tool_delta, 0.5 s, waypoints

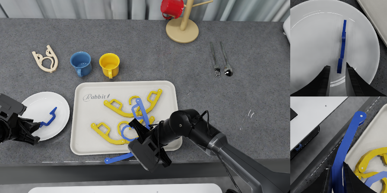R 11 676 157, -53 84 -15, -66 -30 69, 12. L -318 675 237, 29 83 48, 89 -5 -46, 21. Camera 745, 5 89 46, 100 -6 0

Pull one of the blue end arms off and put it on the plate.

R500500500500500500488 L499503541484488501501
